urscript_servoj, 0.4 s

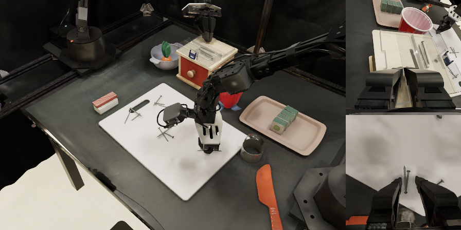R joints 8 11 30 2 49 -32, -57 -133 17, -1 0 -100, 76 65 0, 23. L joints 55 17 14 120 -70 -90, 243 97 124, -42 -70 -58, -90 25 35, 0. Camera -473 -381 619, 52 47 -71, 67 -75 0
servoj([0.1427, 0.1946, 0.5228, 0.0345, 0.8474, -0.5585]) # right
rq_move(161) # right
servoj([0.9679, 0.3020, 0.2497, 2.1000, -1.2178, -1.5711]) # left
rq_move(255) # left

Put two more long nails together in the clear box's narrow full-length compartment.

servoj([0.1478, 0.1949, 0.5291, 0.0359, 0.8413, -0.5622]) # right
rq_move(255) # right
servoj([0.9626, 0.3097, 0.2612, 2.1113, -1.2152, -1.5655]) # left
